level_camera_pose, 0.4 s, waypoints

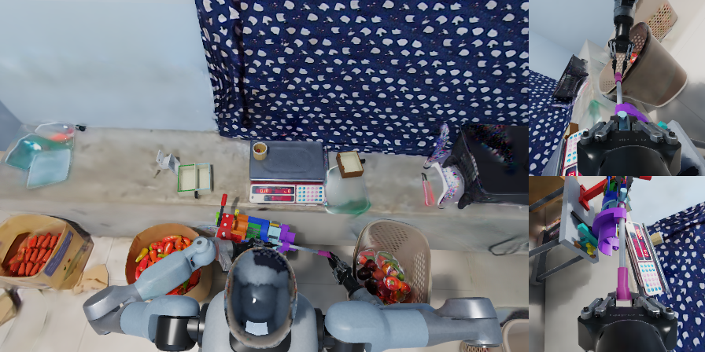R 273 1298 403, -40 30 86, 22 -89 41, 24. L 41 1246 423, 91 37 19, -24 83 -50, 16. Camera 1334, 0 85 52, 100 0 0
R568824351460530586522411541024 L510811356591537519476583450016

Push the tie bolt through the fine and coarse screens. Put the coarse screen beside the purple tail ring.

R566824351459530586522411541000 L510811356591537519476583450000
